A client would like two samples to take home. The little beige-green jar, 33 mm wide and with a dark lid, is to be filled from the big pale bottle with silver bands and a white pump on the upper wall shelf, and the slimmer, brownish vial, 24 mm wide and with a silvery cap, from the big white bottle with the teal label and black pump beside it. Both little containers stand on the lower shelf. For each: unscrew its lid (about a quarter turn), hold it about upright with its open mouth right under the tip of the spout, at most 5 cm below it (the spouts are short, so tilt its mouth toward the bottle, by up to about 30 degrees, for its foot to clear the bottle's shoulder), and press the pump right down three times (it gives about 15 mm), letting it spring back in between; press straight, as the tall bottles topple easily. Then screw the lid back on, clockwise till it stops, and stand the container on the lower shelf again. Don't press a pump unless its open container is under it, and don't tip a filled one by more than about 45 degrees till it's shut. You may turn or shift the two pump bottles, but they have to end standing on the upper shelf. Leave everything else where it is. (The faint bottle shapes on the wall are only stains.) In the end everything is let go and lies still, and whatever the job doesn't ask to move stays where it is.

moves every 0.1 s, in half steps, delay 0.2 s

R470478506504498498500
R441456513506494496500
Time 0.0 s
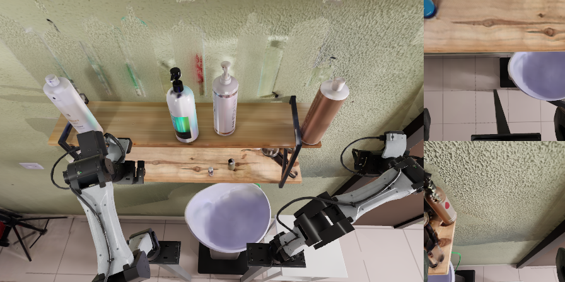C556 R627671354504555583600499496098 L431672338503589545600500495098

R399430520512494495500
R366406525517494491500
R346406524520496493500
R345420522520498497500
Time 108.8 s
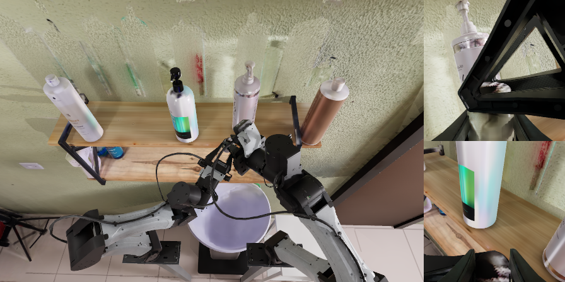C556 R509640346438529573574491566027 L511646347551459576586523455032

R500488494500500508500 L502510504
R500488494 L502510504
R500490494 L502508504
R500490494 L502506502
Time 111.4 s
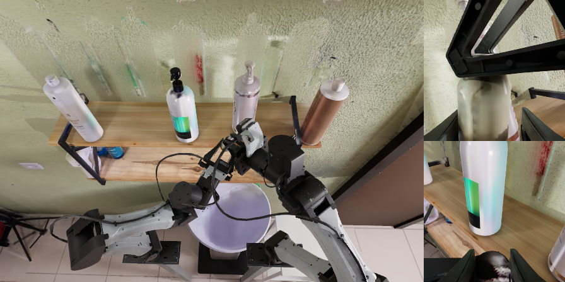C556 R509631342433516572573497568027 L511651349548465580587527459061

R489594555479512473500 L481474453507512488500
R493588556481514473500 L471474436507512488500
R526580572483524479500 L475468441507512486500
R557574589483534485500 L486468457507510490500
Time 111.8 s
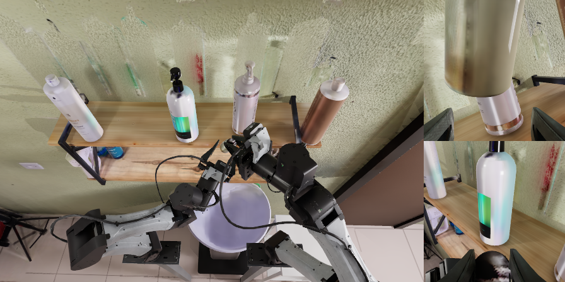C556 R509631340431514571571498570027 L508653346548466581587526459062

R584598583482540491500 L496474470506510492500
R591620563482536495500 L498476470506510492500
R568666542476528495500 L498474468506512492500
R547682527476520495500 L496470468509512490500
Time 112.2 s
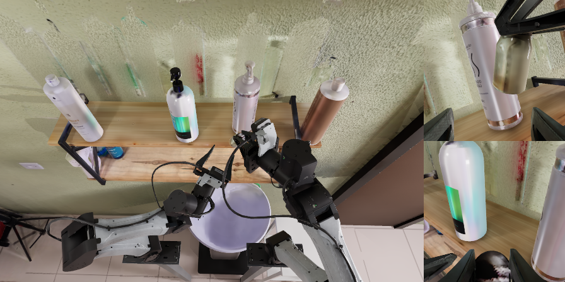C556 R520640349443518580582501558027 L506653344547466582588526460062

R523696523474514491500 L496470470509514490500
R517700527475514489500 L498472470509514490500
R512702533475514487500 L498468470509514488500
R514702535477516485500 L500468468507514488500
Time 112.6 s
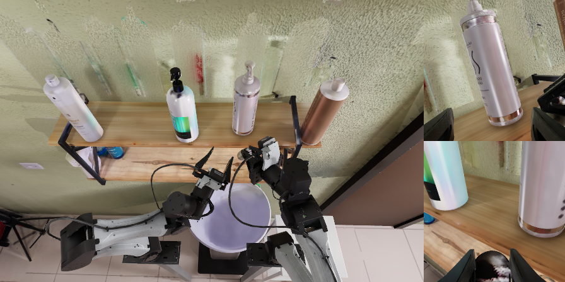C556 R523667350446521581584506554027 L505654343547466582588527461062

R508702536477516483500 L498468468507514488500
R508704538477518481500 L496466470509514488500
R505704548475520477500 L496468470509514488500
R505710558469524472500 L498470468509514490500
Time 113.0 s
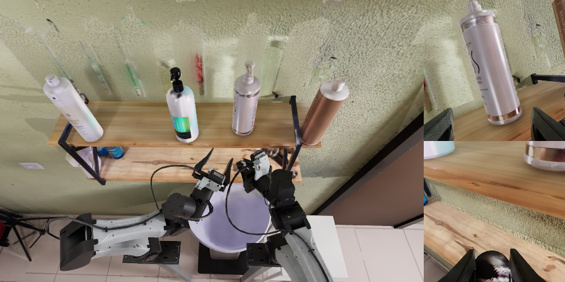C556 R521688353445523581584506555027 L505654342547466582588526461062

R502692574466526470500 L498470466507514490500
R503672586464528468500 L496468466507514488500
R513638593468528468500 L496470468507512488500
R515598601475526473500 L496474470507512490500
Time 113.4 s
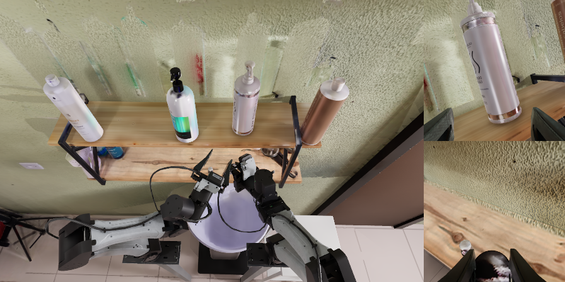C556 R516714365451536579586507551027 L504653340547466581588526460062

R517556595487524477500 L496472470507512490500
R522550581489520479500 L496468472509514488500
R527552548491518481500 L497468474509514488500
R531554526493516484500 L499470474509514490500
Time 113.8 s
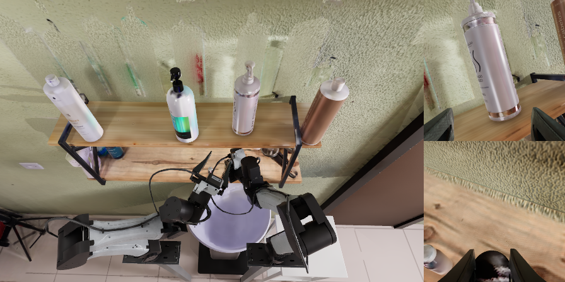C556 R513724379457547577589506546027 L503654339547466582588527461062

R535556514493516484500 L501468474509514488500
R536558510493514484500 L501468474507514488500
R536556506491514483500 L503474480506512492500
R538552502489514483500 L505482486504510494500
